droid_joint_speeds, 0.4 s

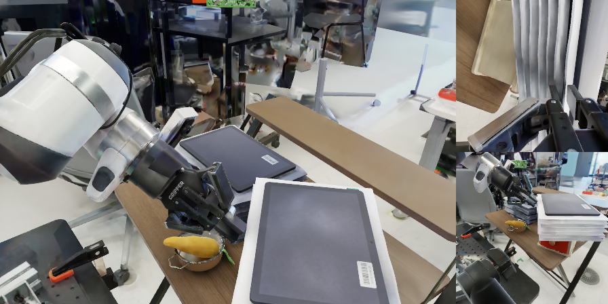R joints 8 3 -5 -150 -100 134 -129, 490 -96 191, 48 -67 -57, 41 -41 82, 16. Camera 240 -432 572, 50 70 -51, 81 -58 0

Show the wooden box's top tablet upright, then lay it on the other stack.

[-0.04, 0.02, -0.01, 0.04, -0.02, 0.03, -0.03, 0.81]
